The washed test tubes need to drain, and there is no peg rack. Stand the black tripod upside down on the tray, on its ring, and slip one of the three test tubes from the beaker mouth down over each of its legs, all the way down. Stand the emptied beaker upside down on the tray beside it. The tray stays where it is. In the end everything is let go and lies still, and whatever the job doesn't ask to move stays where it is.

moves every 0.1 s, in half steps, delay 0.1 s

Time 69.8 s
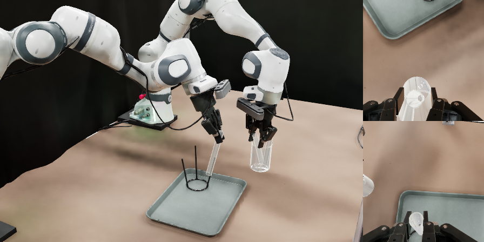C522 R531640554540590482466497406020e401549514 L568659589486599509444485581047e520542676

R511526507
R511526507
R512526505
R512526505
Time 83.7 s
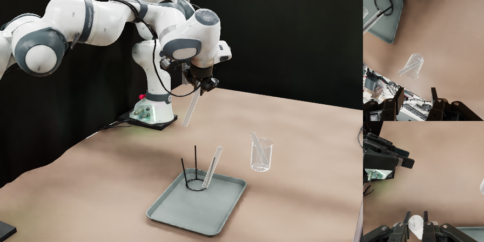C522 R514608588502582557589525462020e406545497 L525616624555581479493529595047e449527744

R489534493481480454490 L577540454490480537500
R487534493480480456490 L578538448490478537500
R485542490482482460490 L576538442488478535500
R485550490486484464490 L577538436488478535500
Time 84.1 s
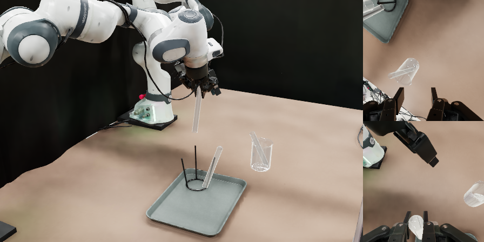C522 R515612589516585551595500470020e401541498 L536623621542589483477529593047e459520730

R485542488490490477490 L575538431488480535500
R483532486493494487490 L574536429488480535500
R485518486497498494490 L570534425487480533500
R489508489 L567532418487478533500
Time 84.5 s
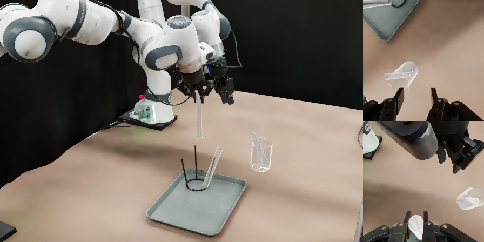C522 R515617588521585549596491474020e399539498 L547631615527595484461526588047e472517715

R489506493 L565532416487478533500
R488506495 L565532416487480533500
R488508495 L547518434490486523500
R490506497 L543514438490486521500
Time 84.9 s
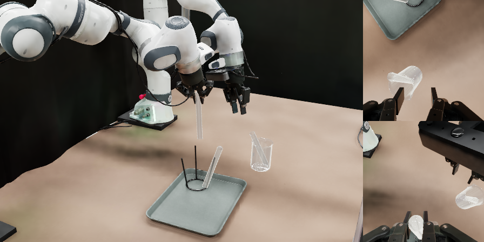C522 R514617587522585548596489474020e398538498 L557638606514597483449522583047e482518701

R494502499 L534508441490486521500
L532504445490488521500
L525496454490492515500
R502498502 L522496458490492515500
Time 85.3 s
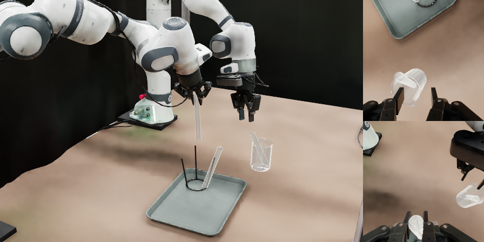C522 R513617587523585548596489474020e397537497 L562642601506598482442518579047e488520692

L518494462491492513500
L518492464491492513500
L518490466489492511500
L517490468489494511500
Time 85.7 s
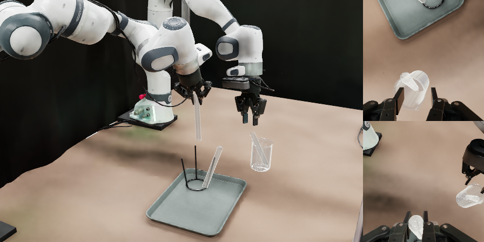C522 R513617587523585548596489474020e397537497 L564644598502598482438516577047e491522687

L515490469489494511500
L515490471491494511500
L515490471491494511500
L511486473489496507500
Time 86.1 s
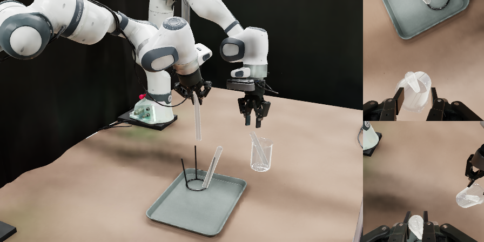C522 R513617587523585548596489474020e397537497 L567645597499598481436514575047e493524684

L507484475489498505500
L502480478489498505500
L498478480489498505500
L498478480489498505500
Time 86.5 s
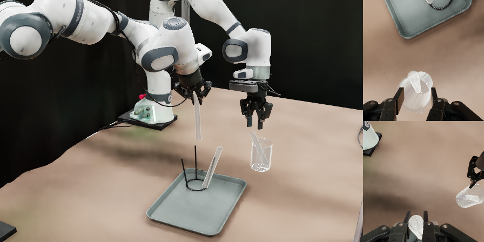C522 R513617587523585548596489474020e397537497 L568646596498598481435513575047e494525683

R502500504 L498478482490498503500
R502500504 L497482486492498503500
R502500504 L497486490
L494490495
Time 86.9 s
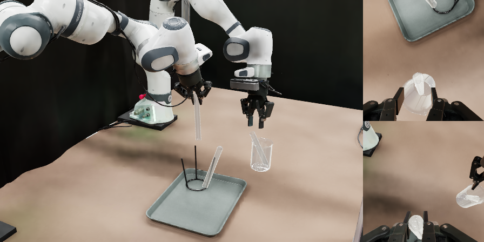C522 R513617587522585548596489474020e397537497 L568644594497597477434515574047e494525683

L494494499
L496496502
L496496504
L496496504
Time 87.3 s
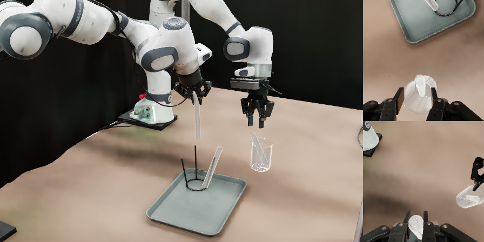C522 R513617587522585548596489474020e397537497 L568644593497597477434515574047e494525683

L498496504
L498498504
L498500504
L498502504
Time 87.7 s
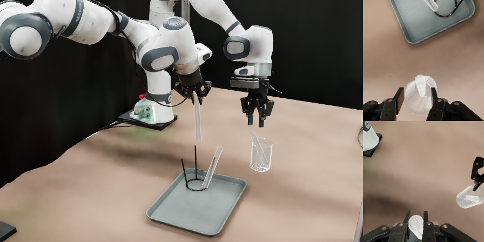C522 R513617587523585548596489474020e397537497 L568643593496597476434515574047e494524683

L498504504
L498504504
hold
hold
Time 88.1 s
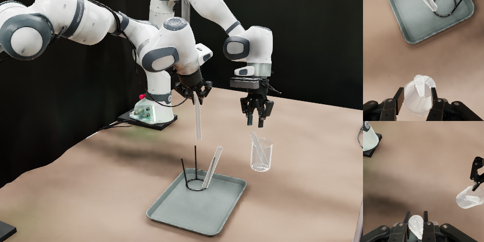C522 R513617587522585548596489474020e398538497 L567643594496597477434515574047e494524684

hold
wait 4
R490506499 L504508498511498487500
R482514500498500502490 L504514498521496476500
R480524500 L502520498530494467500
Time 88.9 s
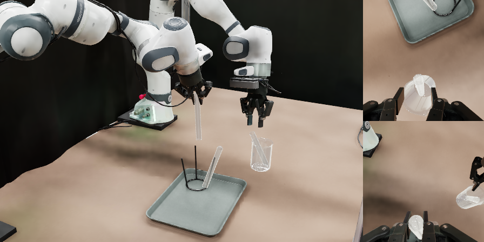C522 R513617588522585548596489474020e398538497 L568644594500598480435515575047e493524683

R480534496 L501524494532492463500
R483530492 L505536490525492470500
R489522493 L511544491518494480500
R491512493 L519544494511496487500
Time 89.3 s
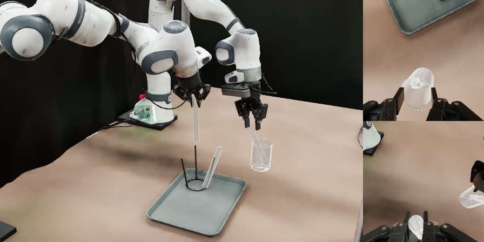C522 R512621588521585548596491475020e398538498 L565646593513599492436515575047e492525681

R493506493 L524546496509496491500
R492504495 L527540495507496491500
R492504495 L523536492505496490500
R490504495 L521532490505496492500
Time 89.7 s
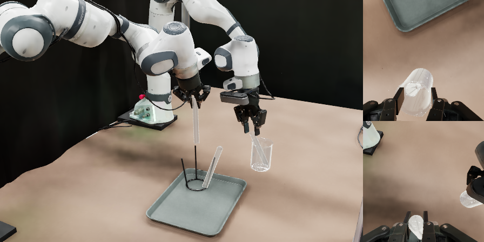C522 R512621588521585548596490475020e398538498 L565652593514599494435514575047e493526678

R490502495 L519524490505498492500
R492498495 L519524490505498492500
R492494495 L519524490505498492500
R494492495 L517526488505498492500
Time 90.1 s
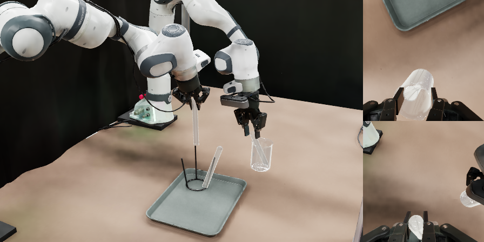C522 R511622588522585548596490474020e398538498 L566654593514599494436514575047e493527677

R496494496 L517526488505498492500
R498498496 L517520490505496492500
L517516490505496492500
R502504498 L517512490505496492500
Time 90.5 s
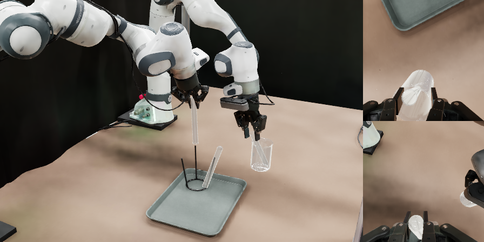C522 R510621587522585548596490474020e397537497 L566656593515599494435514575047e494528676

R502502498 L517510490505498492500
L519508490505498492500
L517508490503498494500
L515506491
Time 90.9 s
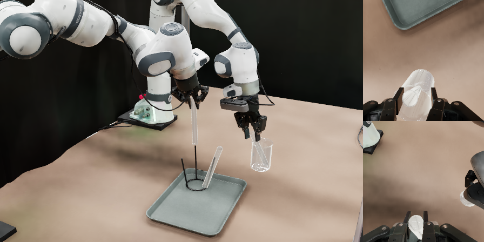C522 R510621587522585547596490474020e397537497 L567657592517598495435515575047e494528675

L511504495
L506502499
hold
L498496502
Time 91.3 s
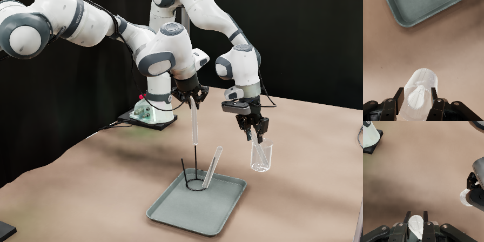C522 R510621587522585547596490474020e397537497 L568658591518598496435515575047e495529673

L496496504
L496496504
L496498504
L496498504
L496498504
L496498504
L496498504
L496498504
L496498504
L496498504
L496498504
L496498504
L498498502
hold
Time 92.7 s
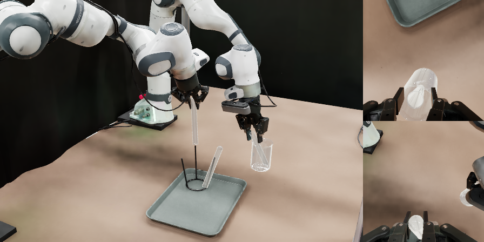C522 R510621587522585547596490474020e397537497 L568657592518598496435515575047e494529673

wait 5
R502508500
R502514498
R502520498
R502522496
R504524496
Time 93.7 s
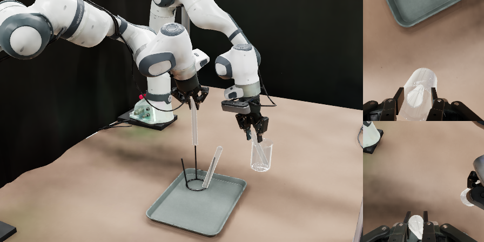C522 R510623587521586547596490474020e397537497 L568657592518598495435515574047e494529674

R505524494
R505524494
R507524493
R507524493
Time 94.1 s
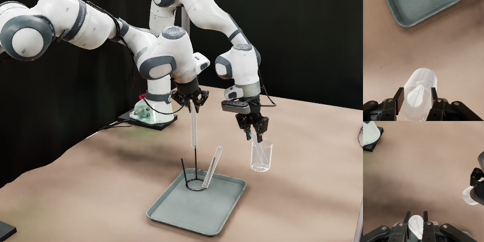C522 R510626587520586547596491475020e398538498 L568657592518598495435515575047e494529674

R505524492
R505524492
R503524490
R503524490
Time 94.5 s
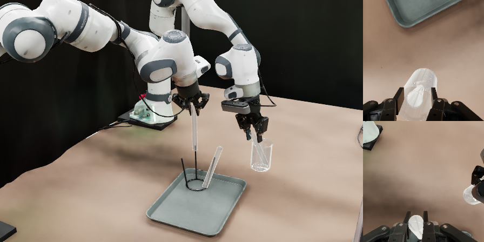C522 R511628587520586547596491475020e399539498 L568657592518598495435515575047e494529674

R501524488
R501526488
R499526486
R499526486
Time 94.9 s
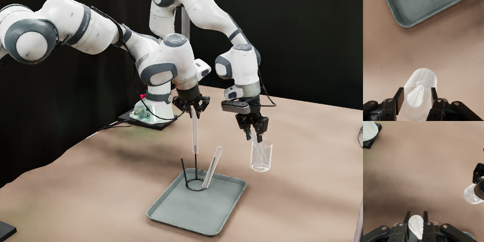C522 R511631586520586547596491475020e400540498 L568657592518598495435515575047e494529674

R499524486
R499524488
R499524488
R499524488
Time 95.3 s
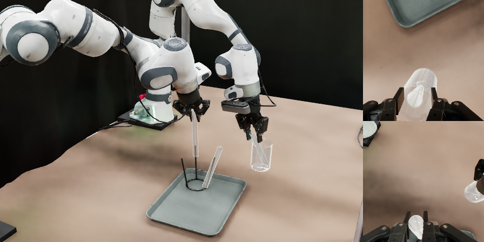C522 R511634585520586547596491475020e401541498 L568657592518598495435515575047e494529674

R499524488
R497524490
R497524490
R497524490
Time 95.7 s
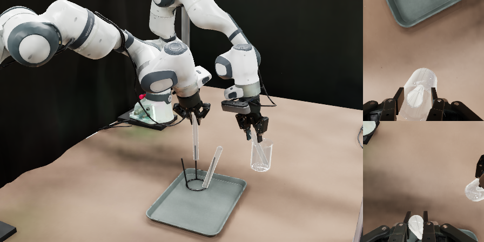C522 R512637585520586547596491475020e402541498 L568657592518598495435515574047e494529674

R497524490
R497524490
R497524490
R497524492
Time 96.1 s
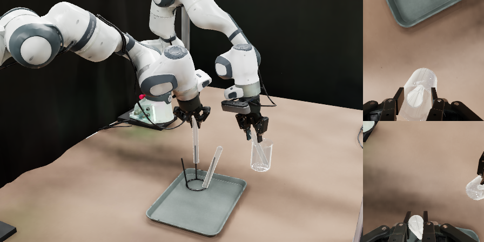C522 R512640584520586547596491475020e403542498 L568657592518598495435515574047e494529674

R497524492
R495522491
R495522491
R495522491
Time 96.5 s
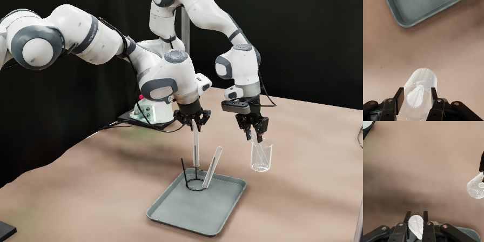C522 R512642583521586547596491475020e404543498 L568657592518598495435515575047e494529673

R495522491
R495522491
R497522492
R497522492
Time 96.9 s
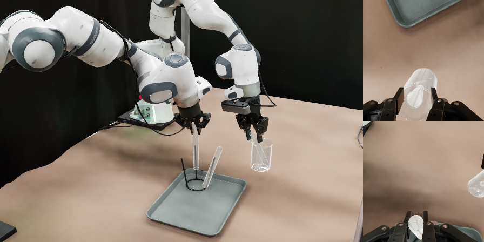C522 R512645583521586547596491475020e405544498 L568657592518598495435515575047e494529673

R497522492
R495522491
R495522491
R495522493
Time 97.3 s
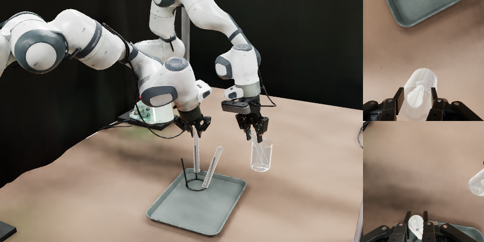C522 R512648582521586547596491475020e406545498 L568657592518598495435515575047e494529673

R495522493
R495522493
R495522491
R495522491
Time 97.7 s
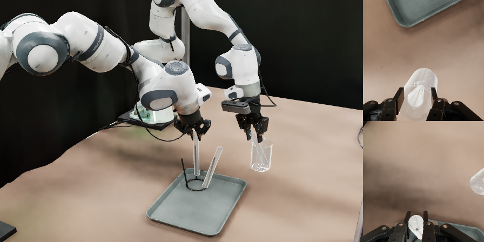C522 R512651582521586547596491475020e407546498 L568657592518598495435515575047e494529673

R495522491
R495520491
R493520491
R493518493
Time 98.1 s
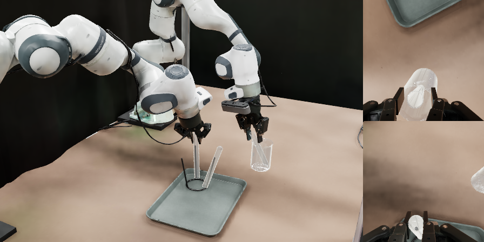C522 R513654581520586547596491475020e407547498 L568657592518598495435515575047e494529673

R493518493
R493520491
R493524491
R493524491
R493524491
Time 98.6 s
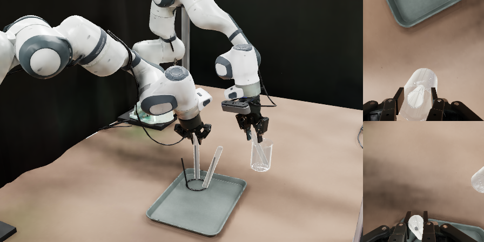C522 R513654581521586547596491474020e408548498 L568657592518598495435515575047e494529673

R500500500500500500490
hold
hold
hold
R500500500500500500532 L498500500500500500460
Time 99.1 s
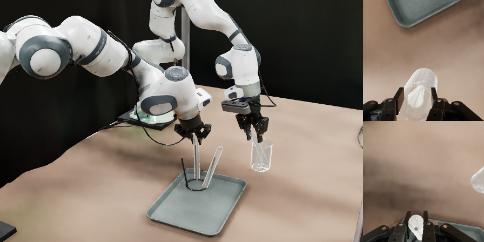C522 R513654581521586547596491474020e408548498 L568657592518598495435515575047e494529673

R500500500500500500532 L498500500500500500460
R500500500500500500532 L498500500500500500460
R500500500500500500522 L498500500500500500472
R500498500500500500510 L498500500500500500480
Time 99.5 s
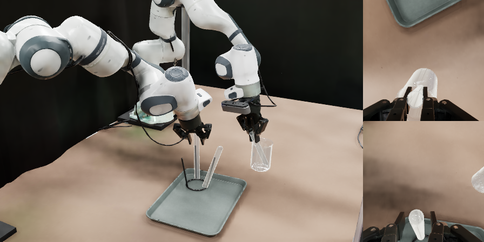C522 R513655581521586547596491474052e408548498 L568657592518598495435515575021e494529673

R502496500 L498500500500500500480
R502496500 L498500500500500500480
hold
hold
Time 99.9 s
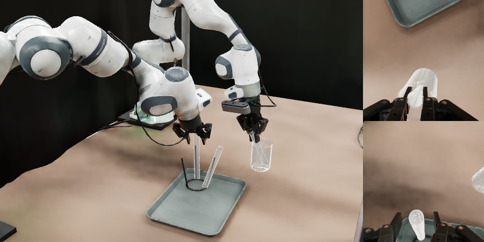C522 R513654581521586547596491474052e408548497 L568657592518598495435515575021e494529673

hold
hold
hold
R497480492 L498482500
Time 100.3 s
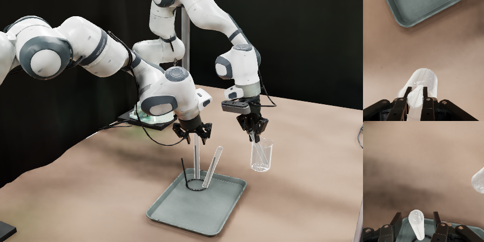C522 R513654581521586547596490475052e408548497 L568657592518598495435515575021e494529673

R493464485 L496464500
R488446477 L492438499
R481434470 L490414503
R475426465505502507500 L485396505
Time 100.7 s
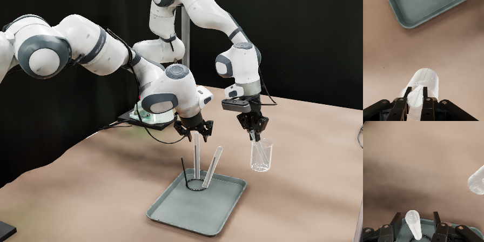C522 R514649580522585548596490474052e407546496 L568653590518598495435515575021e493528675

R472426463513506511500 L483388506
R472430461523508514500 L483388508
R474432463530510517500 L483392508
R480436464532510517500 L485398509498500502490
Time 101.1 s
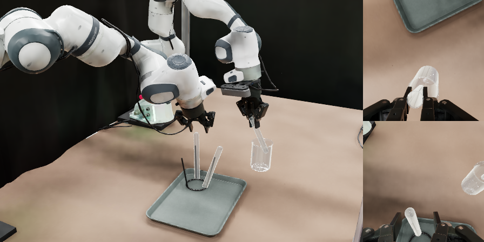C522 R515638576520581555595497470052e405542490 L566638589517598494435515575021e490524681

R485436466534508518500 L485402509491500505490
R489436471534508518500 L485410507478502516490
R493436475535508516500 L479416506467504525490
R498432480537508516500 L479420508461504530490
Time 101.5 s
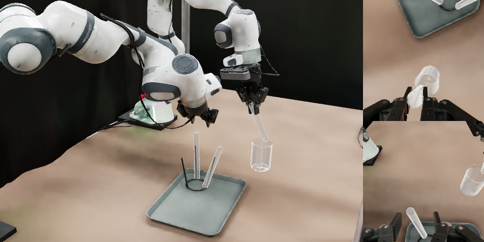C522 R516629571517573566593511465052e404540483 L564625588512598486435518574021e488521688

R502430484537508516500 L479422512459504532490
R506426484539508514500 L473424513457504532490
R508426485539508514500 L469424513455504532490
R510424485539510514500 L469422511455504532490
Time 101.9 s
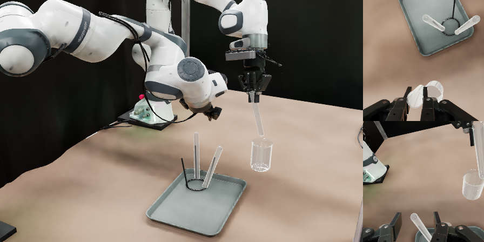C522 R518620567515562577589525463052e403539477 L563614587496594465434524571021e486519695

R512426485539510514500 L469422511455504532490
R514426485539510514500 L469422511455504532490
R513426487539510512500 L469422509454502534490
R515426488541510512500 L469422509454502534490
